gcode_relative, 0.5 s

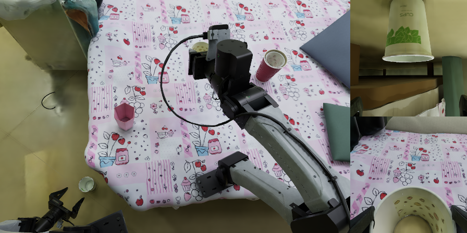R 336 -250 721, 92 -18 -35, -19 -98 1, 70. L 199 354 135, 53 -65 -54, 77 63 -1, 91. Camera 5 19 1161, 35 -23 -91, -39 -92 8

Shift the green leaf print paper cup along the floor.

T1 G91 G1 X-17.5 Y-64.1 Z-6.4 A-1.2 B0.1 C-13.6 S69.2
T2 G91 G1 X0.7 Y0.4 Z0.3 A0.1 B-0.1 C-0.1 S91.7
